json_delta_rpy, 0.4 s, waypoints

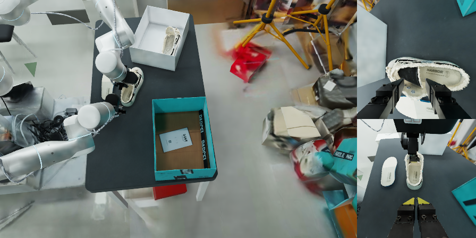R 667 -176 112, 15 56 -81, 97 -26 0, 2. L 706 3 106, 10 36 -93, -26 -89 -37, 45. Camera 937 -920 1392, 3 46 -89, 100 -7 0

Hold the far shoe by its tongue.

{"right": {"position": {"x": 0.0, "y": -0.1, "z": 0.0}, "grip": 0.02}, "left": {"position": {"x": 3.1, "y": 7.5, "z": -20.7}, "rotation": {"roll": 0.0, "pitch": 0.0, "yaw": 0.1}}}
